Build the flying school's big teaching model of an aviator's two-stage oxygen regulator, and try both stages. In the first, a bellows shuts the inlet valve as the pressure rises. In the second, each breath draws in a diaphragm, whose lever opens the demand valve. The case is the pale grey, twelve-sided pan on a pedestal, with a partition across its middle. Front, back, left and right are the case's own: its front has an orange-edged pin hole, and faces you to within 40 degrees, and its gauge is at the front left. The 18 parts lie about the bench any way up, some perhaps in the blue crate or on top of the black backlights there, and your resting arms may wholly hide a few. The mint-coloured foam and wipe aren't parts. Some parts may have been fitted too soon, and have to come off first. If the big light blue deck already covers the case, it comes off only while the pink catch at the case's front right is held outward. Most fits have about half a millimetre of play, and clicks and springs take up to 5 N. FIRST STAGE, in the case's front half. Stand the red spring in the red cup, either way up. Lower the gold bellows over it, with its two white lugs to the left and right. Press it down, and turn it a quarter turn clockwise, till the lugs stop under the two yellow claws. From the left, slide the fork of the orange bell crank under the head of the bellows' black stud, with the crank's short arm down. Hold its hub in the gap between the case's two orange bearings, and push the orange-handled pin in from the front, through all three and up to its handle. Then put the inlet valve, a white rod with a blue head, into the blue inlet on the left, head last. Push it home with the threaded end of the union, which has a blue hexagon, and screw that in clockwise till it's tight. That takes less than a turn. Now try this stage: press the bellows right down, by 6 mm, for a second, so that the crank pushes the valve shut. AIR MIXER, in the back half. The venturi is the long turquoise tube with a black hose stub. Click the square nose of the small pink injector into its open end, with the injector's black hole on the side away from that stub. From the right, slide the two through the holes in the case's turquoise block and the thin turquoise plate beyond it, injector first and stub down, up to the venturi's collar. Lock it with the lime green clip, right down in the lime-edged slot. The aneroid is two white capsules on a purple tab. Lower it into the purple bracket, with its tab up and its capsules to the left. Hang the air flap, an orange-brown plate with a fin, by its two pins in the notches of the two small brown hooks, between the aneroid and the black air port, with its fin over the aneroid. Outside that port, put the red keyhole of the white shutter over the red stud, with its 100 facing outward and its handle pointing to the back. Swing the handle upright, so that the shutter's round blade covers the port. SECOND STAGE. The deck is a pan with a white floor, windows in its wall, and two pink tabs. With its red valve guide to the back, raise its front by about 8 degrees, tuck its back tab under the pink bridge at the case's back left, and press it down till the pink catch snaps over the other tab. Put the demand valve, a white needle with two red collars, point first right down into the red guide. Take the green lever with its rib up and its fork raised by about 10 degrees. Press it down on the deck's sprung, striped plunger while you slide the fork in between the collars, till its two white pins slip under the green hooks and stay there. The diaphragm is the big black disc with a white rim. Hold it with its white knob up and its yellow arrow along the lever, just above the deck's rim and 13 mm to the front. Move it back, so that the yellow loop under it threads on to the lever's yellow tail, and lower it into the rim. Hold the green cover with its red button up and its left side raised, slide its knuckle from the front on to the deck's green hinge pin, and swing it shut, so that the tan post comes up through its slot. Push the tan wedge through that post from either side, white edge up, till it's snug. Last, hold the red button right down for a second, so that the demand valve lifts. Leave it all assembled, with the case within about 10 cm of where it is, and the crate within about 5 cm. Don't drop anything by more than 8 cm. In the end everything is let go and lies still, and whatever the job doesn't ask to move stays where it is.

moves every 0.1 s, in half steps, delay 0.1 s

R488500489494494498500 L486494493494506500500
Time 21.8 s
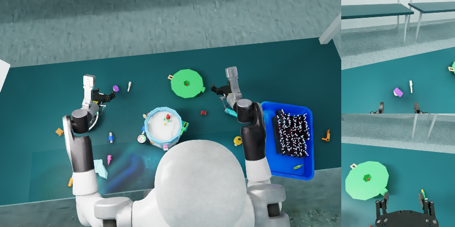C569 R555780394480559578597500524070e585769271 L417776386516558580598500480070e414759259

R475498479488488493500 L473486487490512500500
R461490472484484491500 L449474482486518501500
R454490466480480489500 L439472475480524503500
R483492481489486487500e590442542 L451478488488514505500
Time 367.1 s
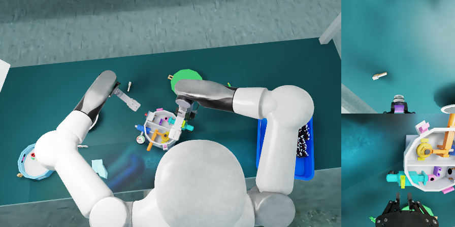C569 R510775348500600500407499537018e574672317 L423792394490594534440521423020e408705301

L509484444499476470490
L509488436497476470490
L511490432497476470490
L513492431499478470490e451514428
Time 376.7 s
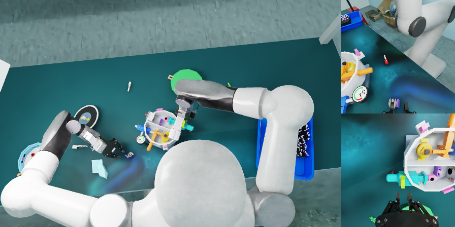C569 R510775348500600500407499537018e574672317 L437793313564569466443513419023e385708268

L501490512508510534500
L506502508508508532500
L508516504507510528500
L510520498503506514500
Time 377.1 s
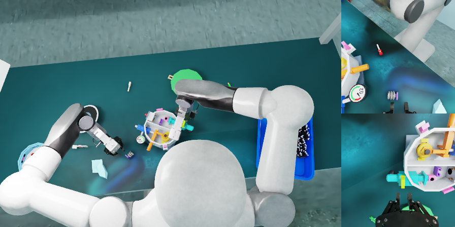C569 R510775348500600500407499537018e574672317 L436794315542585467435502424023e386703270

L510516496e505486516
L504516494e505484514
L502510498
L504512500
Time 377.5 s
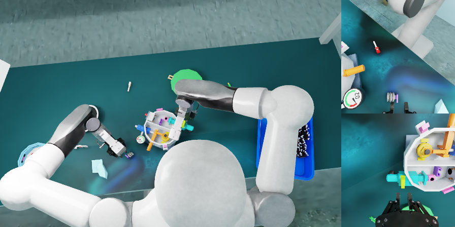C569 R510775348500600500407499537018e574672317 L438797314538586467434500425023e387701273

L502514498
L502514496
L500508498e505490512
Le504488510
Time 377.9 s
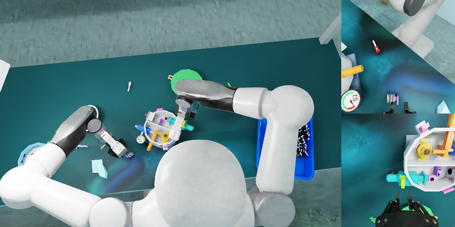C569 R510775348500600500407499537018e574672317 L439800313538586467434500425023e387702274

hold
hold
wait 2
L506510500
L510520500
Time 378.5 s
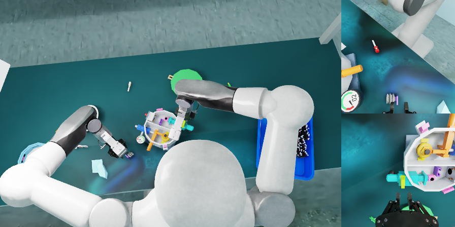C569 R510775348500600500407499537018e574672317 L439800314538586467434500425023e387700275

L506518496
L504514494
L504516494
L504516494e505496512
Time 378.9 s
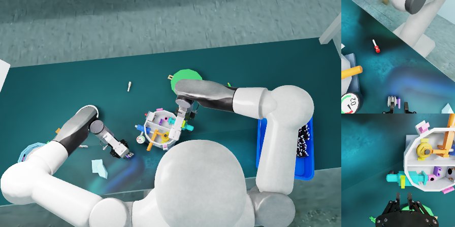C569 R510775348500600500407499537018e574672317 L440803314538586467434501425023e388701276

L502510496e506494510
L502506498
L504510496
L504514492
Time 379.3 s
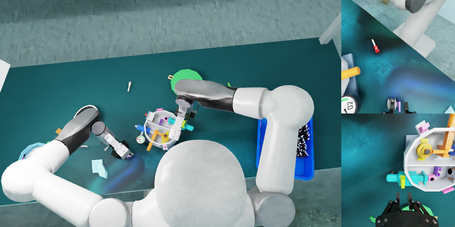C569 R510775348500600500407499537018e574672317 L441805313538586467434501425023e389701278

L502510494
L502504496500502500477
L502502498500502500477
L500502498500502500488
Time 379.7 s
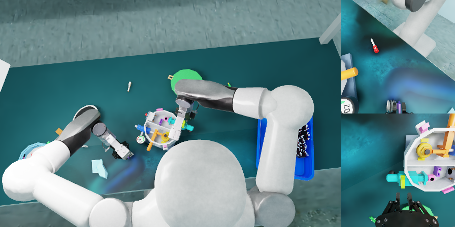C569 R510775348500600500407499537018e574672317 L442807312538586467434501425008e389701279

hold
hold
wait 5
R501502514506498506500 L500478498
R503504528511496513500 L500454500
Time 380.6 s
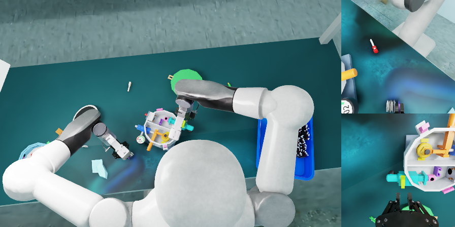C569 R510775349499600501407498537018e575672317 L442806312538586467433500426003e389701278

R510506543517496519500 L508436510500492498498
R512508551519494521500 L511428517502486498498
R512506533511496515500e548524500 L507448512502490500498
R509506522510498510500e542528500 L515450519502482500498
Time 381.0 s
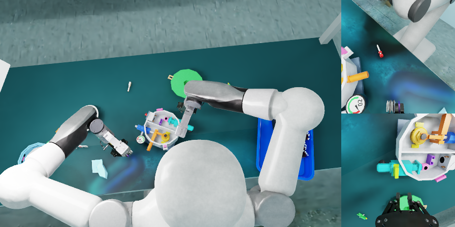C569 R511776358486598514407482531018e582673317 L443795313540586468438500422003e387698273

R503508524509498514500 L525442525500470500498
R503506516506500510500 L517458521502480498498
R506504502 L519458521502480500498
R502504498 L527446525500468500498e495480482
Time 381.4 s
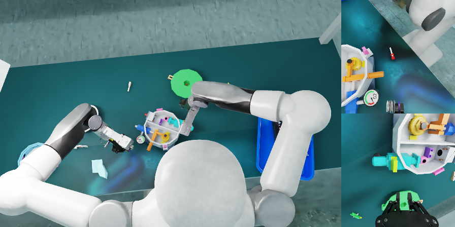C569 R511777362479596519408474529018e588677316 L446787316544586474449500414003e385696270

L531440531502466498498
L527448531502464500498
Re510512502 L529456531502464500498
Re510514502 L531460531502464500498
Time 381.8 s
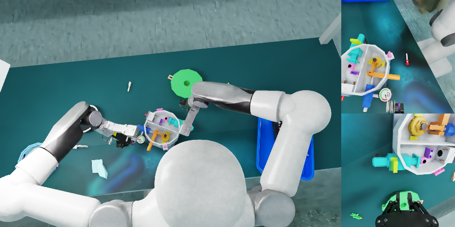C569 R512777362479596519408474529018e588677316 L452776322549586487477499403003e384693266

L531468529502466500498
L531474529502466500498
L531480527502464500498
L531484527502466500498
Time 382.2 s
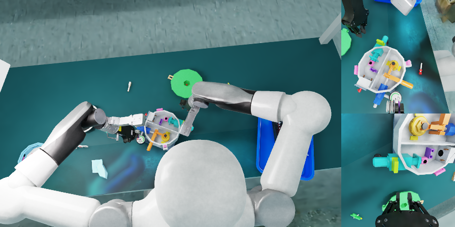C569 R512778362478596519408474529018e589678317 L458771329550587502504500400003e384692265

L529490525500466498498
L531494525500466498498
L531498523500466500498
L531498523500466500498
